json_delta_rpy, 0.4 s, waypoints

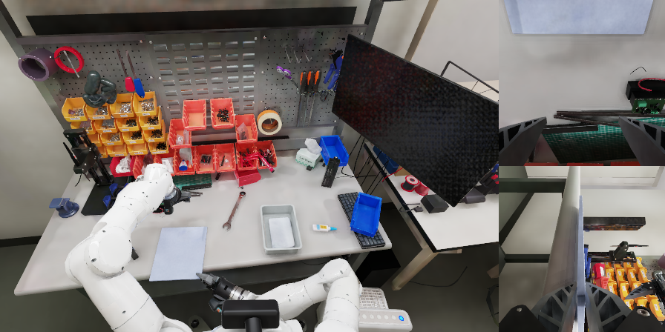R 319 207 3, 46 89 0, 0 0 100, 7. L 581 319 153, 39 2 -92, -4 100 0, 66. Camera -104 7 1058, 70 0 -71, 0 -100 0

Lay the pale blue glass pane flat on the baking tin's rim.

{"right": {"position": {"x": -1.2, "y": 0.0, "z": 44.7}, "grip": 0.00}, "left": {"position": {"x": 0.0, "y": 0.2, "z": 0.0}, "rotation": {"roll": 0.0, "pitch": 0.1, "yaw": 0.0}, "grip": 0.80}}
